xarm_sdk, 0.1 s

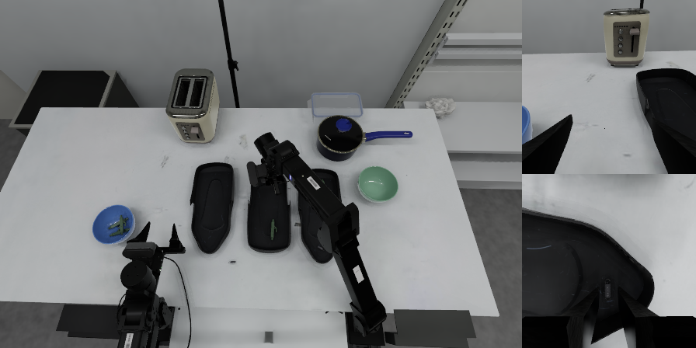R 458 -21 26, 22 14 -97, 95 19 24, 21. L 245 308 101, 97 2 -23, 2 -100 -1, 76. Camera 22 -22 914, 44 3 -90, 1 -100 -3
right.set_servo_cartesian([458.2, -21.0, 26.3, 165.8, -5.0, 102.7])
right.set_gripper_position(200)
left.set_servo_cartesian([244.5, 308.5, 101.4, -177.6, -76.9, -1.2])
left.set_gripper_position(739)

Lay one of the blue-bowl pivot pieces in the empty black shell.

right.set_servo_cartesian([458.2, -21.0, 26.3, 165.8, -5.1, 102.7])
right.set_gripper_position(221)
left.set_servo_cartesian([248.3, 346.7, 109.5, -172.0, -60.0, 0.5])
left.set_gripper_position(580)
